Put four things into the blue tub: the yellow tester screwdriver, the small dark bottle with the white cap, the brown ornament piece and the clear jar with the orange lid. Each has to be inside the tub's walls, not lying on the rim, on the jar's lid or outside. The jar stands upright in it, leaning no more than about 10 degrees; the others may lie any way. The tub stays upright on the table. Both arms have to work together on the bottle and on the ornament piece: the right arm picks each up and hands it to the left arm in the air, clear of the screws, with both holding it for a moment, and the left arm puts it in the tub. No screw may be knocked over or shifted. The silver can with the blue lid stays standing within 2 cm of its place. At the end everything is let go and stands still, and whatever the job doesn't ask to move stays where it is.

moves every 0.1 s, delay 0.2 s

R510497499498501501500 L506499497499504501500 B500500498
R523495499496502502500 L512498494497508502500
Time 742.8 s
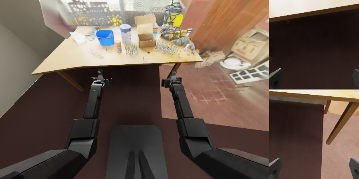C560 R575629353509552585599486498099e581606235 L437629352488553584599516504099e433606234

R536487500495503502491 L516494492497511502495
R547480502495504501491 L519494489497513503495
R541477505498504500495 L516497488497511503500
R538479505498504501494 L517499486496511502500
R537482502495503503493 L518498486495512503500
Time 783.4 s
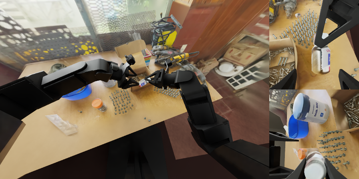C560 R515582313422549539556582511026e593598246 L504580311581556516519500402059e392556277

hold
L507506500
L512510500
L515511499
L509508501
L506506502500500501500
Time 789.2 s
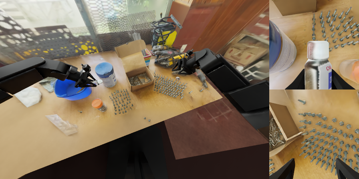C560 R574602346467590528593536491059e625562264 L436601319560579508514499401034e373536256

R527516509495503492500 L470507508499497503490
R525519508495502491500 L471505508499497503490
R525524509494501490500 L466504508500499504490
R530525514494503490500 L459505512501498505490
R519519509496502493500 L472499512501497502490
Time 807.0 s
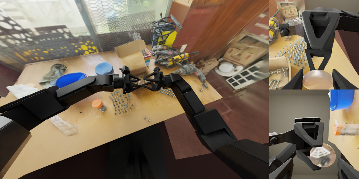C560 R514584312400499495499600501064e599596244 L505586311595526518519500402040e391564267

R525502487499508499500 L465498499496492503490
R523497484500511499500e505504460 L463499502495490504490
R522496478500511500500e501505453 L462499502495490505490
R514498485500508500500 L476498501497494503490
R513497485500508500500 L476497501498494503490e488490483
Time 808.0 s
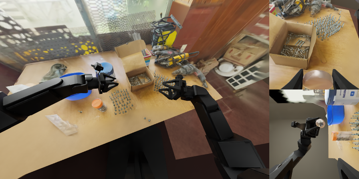C560 R536582300404499528499600500064e605594213 L471588314581544540549489413040e374548249

R519496479500512499500 L465502507495490506490
R517495480500510500500 L465501508495490505490
R517495482500510500500e482496462 L463502511495489505490
R514497485500509500500e479499468 L462504512495489505490
R511497489500508500500 L461505515495489506490
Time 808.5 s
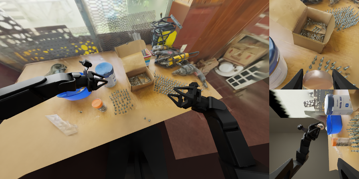C560 R545579292411499546499600500064e602591195 L455589318569554548564486424040e369539244

R510499489499506499500 L460506516495489506490
R508500492500504499500 L473501512498492503490
R504501495e490502492 L472500514498492503490
R501502499e489505497 L469501516496492504490
L460502522496489506490e499499497
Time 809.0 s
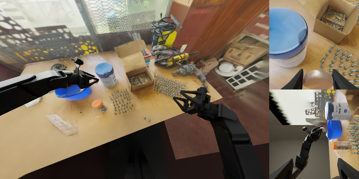C560 R548578288415498552499600501064e597590186 L441592322558563552575485435040e368534241

L470496520500492504490e499500497
R502501500 L473496518500492502490
L471507514495491503490
L464508518494489505490
Re491505501 L476502515498492503490
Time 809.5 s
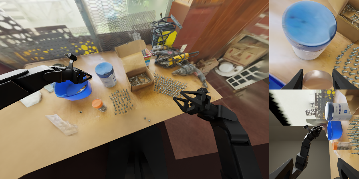C560 R549578288415499553499600501064e595591185 L428593329546570555583487446040e368534240

Re490506501 L479497518499492502490
R500498502 L475501519497491503490
R500498501 L467500525497489504490
L478498519498493502490
L479500518499493502490
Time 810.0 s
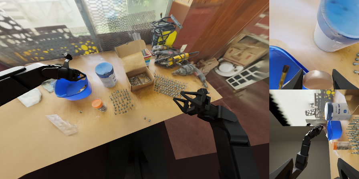C560 R549579288416499554499600500064e593592185 L411598335530579553592491463040e368534242

L474503519497491504490
L468505522496489504490
Re493504501 L480500518499493502490
Re493504501 L481504513499494503490
L481507511498494504490
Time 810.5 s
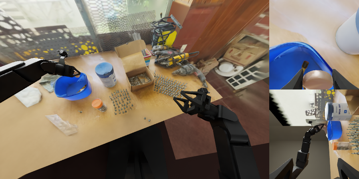C560 R549579288415500553500600500064e592592185 L399600342518584552597494476040e369537246

L481507513498493503490e505511509
L485505512498494502490e505511508
L490502511500495500490
L490503508500496501490
L491502507500497501490
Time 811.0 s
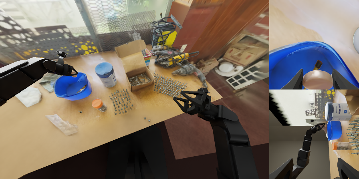C560 R549578288416499554499600501064e591593185 L391605345509587548599498485040e371540248

L494501507500497501490
L495499508500498501490
Re494503501 L496498508500498500490
Re494503501 L495498509501498501490
L496499508501498501490
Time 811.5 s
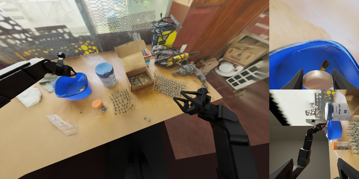C560 R549579288415500553500600500064e591593185 L386607345505588547600500490040e372541249

L500497507
L502496506
L503496506
L503495506
L503496506
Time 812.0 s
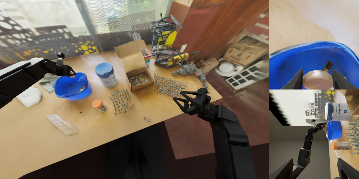C560 R549578288416499554499600501064e589594185 L385608346503589546600500492040e372541250

L502497504
hold
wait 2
L500511501
L500522500
L500535498
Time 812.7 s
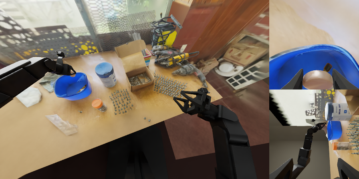C560 R549578288416499554499600501064e589594185 L385607348503588548600501492040e373542251

L500543495
L498544490497500500490
L498546489496500500490
L496545491
L497540492497498499490
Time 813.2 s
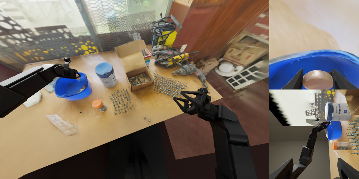C560 R549578288416499554499600501064e589594185 L386621350504587550600501491040e376548255

L498538489497499499490
L497534490
L496525490497499501516
L498516489497499501516
L499509491498500500515
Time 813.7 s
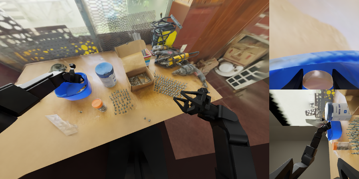C560 R549578288416499554499600501064e589594185 L385634350504587549600500491041e379553258

L499508491498500500505
L498508491
L499508492
L499506493
L499490497
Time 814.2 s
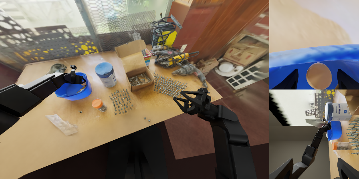C560 R549578288416499554499600501064e589594185 L385635348504588548600500492055e379554257

L499476499
L503457498502502499500e486486482
L504444496503502499500e483480477
L512440489506505498509
L522443481507509497509
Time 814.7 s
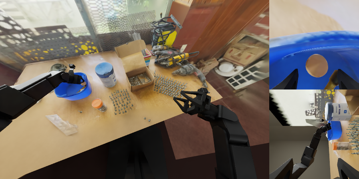C560 R549578288416499554499600501064e589594185 L385625346503589546600501491055e376550252

L531454470507511498512
L536461465507511498508
L538475464505511498511
L533484468504509499508
L531489471503507498505
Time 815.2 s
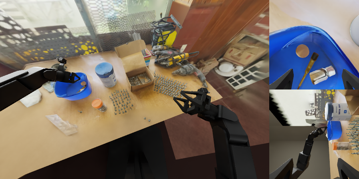C560 R549578288416499554499600501064e589594185 L397606332513583554597500477071e368537239

L521492480502505498500
L519492480502505499507
L521493477503505499507
L527494468502507499500
L520495478501505499500
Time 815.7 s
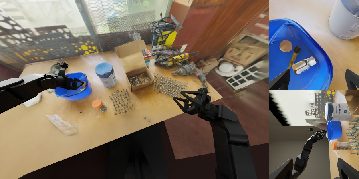C560 R549578288416499554499600501064e589594185 L407603323518580557595499470079e366530234

L521496477501505499507
L522496474503505499507
L527498465501507499500
L520499475500505499500
L520498477501505499507
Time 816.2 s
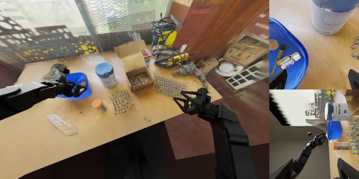C560 R549578288416499554499600501064e589594185 L417601312524576560593500463087e365524231

L521498474503505499507
L527500465501507499505
L521501475500505499500
L519501478500504498500
L516502480502504499500
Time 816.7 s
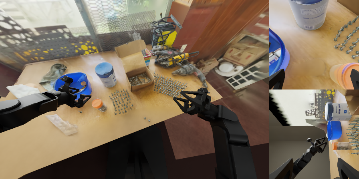C560 R549578288416499554499600501064e589594185 L428601299531574560589499455093e365520231

L519504476500505499500
L516503480500504499500
L513501486
L510502487
L510502489500502499500
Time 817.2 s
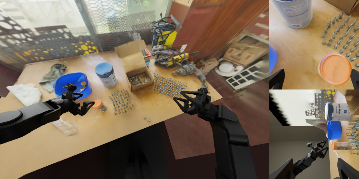C560 R549578288416499554499600501064e589594185 L433602292534572561587501451093e365521231

L511502490500503498500
L510503491
L509502492
L510502492500501498500
L510502492
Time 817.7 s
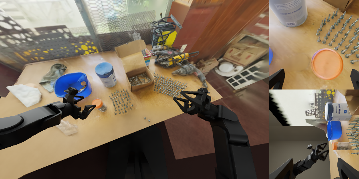C560 R549578288416499554499600501064e589594185 L436603289535571561586502449093e365523231

L506502494
L505500496
L504500498
L504500498
L504499498
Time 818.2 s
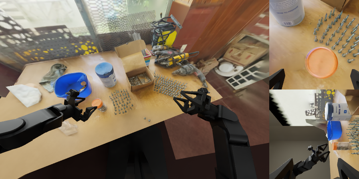C560 R549578288416499554499600501064e589594185 L438603287536571561585501448093e365524231

L504499498
L503500498
L502501499
hold
hold
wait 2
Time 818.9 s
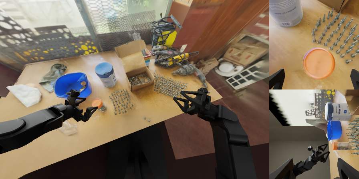C560 R549578288416499554499600501064e589594185 L438603287537570561585500448093e365525231

L502509503500501500500
L505518505
L505524509
L501523512
L499518513502499502500
L498513514503499502500
L498508512
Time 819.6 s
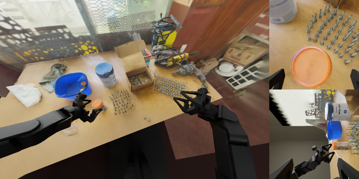C560 R549578288416499554499600501064e589594185 L442612287538571559585499447093e367535231

L497506511
L497505512
L498505512
L497505512
L498505511
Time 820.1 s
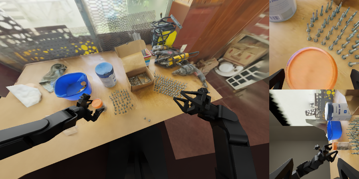C560 R549578288416499554499600501064e589594185 L443617289538571560585499447093e368541231

L497505512
L497502510
L496499510
L496498509
L496498509
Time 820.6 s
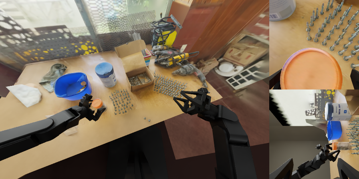C560 R549578288416499554499600501064e589594185 L444619290538571560585499447093e369543231

L496498509
L496498509
L497498507
L498499504
L499499502
hold
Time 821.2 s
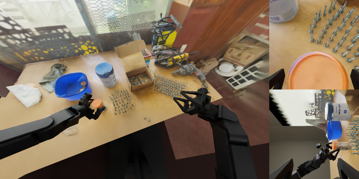C560 R549578288416499554499600501064e589594185 L443619292537570561585501447093e369543231

hold
L500499501500500500460
L500499501500500500460
L500499501500500500460
L500500500500500500460
